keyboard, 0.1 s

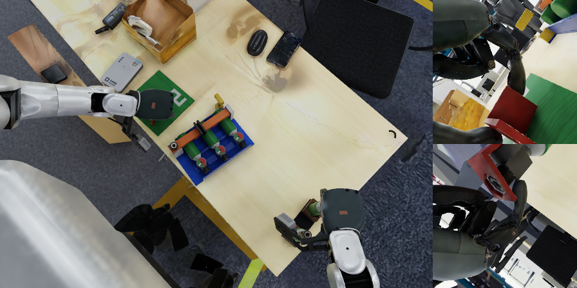R 275 767 67, 30 95 11, -9 -9 99, 36, tips 23 99 130, 3 150 141, -23 94 76, -48 99 82, -69 120 74. L -176 873 379, 7 88 47, -99 0 14, 35, tips 20 -63 79, 10 -141 140, -18 -102 65, -33 -120 76, -54 -128 64. Camera 901, 0 95 30, 100 0 0

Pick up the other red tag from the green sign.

R> d1 r4 k2 x36 thumb 0 1 0 L> x35
